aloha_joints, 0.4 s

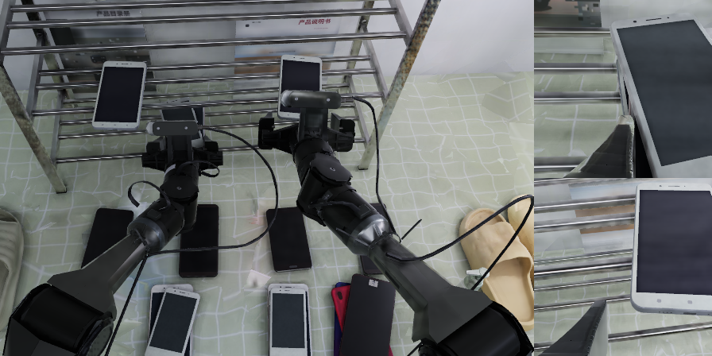R joints 26 104 -87 -63 31 74, 518 -150 247, 88 -8 -47, -9 -100 0, 100. L joints -31 129 -100 -97 -26 81, 580 56 122, 89 -3 -45, -3 -100 -1, 77. Camera -2 5 903, 53 -11 -84, -10 -99 6
[-0.540, 2.251, -1.749, -1.692, -0.460, 1.422, 0.76, 0.461, 1.822, -1.511, -1.093, 0.547, 1.299, 0.99]

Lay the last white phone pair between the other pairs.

[-0.540, 2.251, -1.749, -1.693, -0.460, 1.422, 0.60, 0.451, 1.848, -1.599, -1.068, 0.564, 1.250, 1.00]
